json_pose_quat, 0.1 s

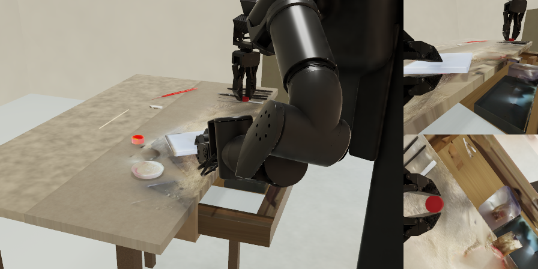R 430 -270 49, 0 3 -100, 25 97 3, 33. L 285 131 30, 75 -53 -39, -32 23 -92, 24. Camera -451 999 542, 60 -71 -38, -76 -65 1
{"right": {"position": [0.430, -0.270, 0.049], "rotation": [0.000, -0.127, -0.992, -0.015], "gripper": 0.033}, "left": {"position": [0.285, 0.131, 0.030], "rotation": [0.255, -0.384, 0.741, -0.489], "gripper": 0.024}}

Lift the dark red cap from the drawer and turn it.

{"right": {"position": [0.429, -0.251, 0.070], "rotation": [-0.004, -0.118, -0.989, -0.085], "gripper": 0.022}, "left": {"position": [0.282, 0.133, 0.027], "rotation": [0.241, -0.393, 0.760, -0.459]}}
